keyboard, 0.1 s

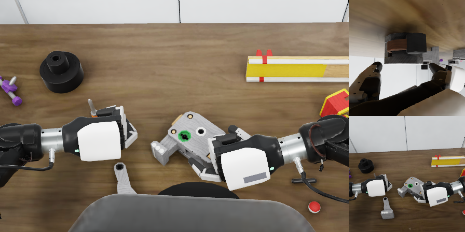R 29 806 420, -55 50 67, -77 0 -64, 91, tips -5 82 187, -4 192 181, -14 122 115, -33 124 111, -52 127 109. L -161 828 505, 31 49 81, 94 0 -35, 0, tips 8 140 168, 7 154 171, 17 123 114, 36 124 110, 55 127 108. Camera 864, -5 85 52, 100 6 0

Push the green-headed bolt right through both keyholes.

R> z6 L> r12 k1 q1
